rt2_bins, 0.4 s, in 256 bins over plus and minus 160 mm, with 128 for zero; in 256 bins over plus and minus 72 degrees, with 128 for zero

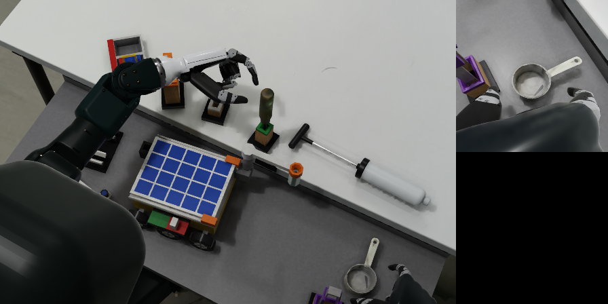R 428 -305 -13, 24 65 -72, 94 -34 0, 82, tips -22 78 172, -22 179 184, -35 84 132, -58 91 125, -76 101 110. L 599 53 151, 0 -100 -4, 100 0 -1, 34, tips 34 79 176, 42 151 193, 45 88 133, 67 94 123, 84 103 107. Camera 14 -225 1214, 38 21 -90, 49 -87 0

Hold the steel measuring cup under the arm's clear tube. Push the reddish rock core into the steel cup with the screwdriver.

0 129 134 123 128 129 128 35 128 128 128 128 128 128 128 128 128 128 128 128 128 128 128 127 119 127 128 127 129 122 128 125 128 127 132 128 128 128 128 128 128 128 128 128 128
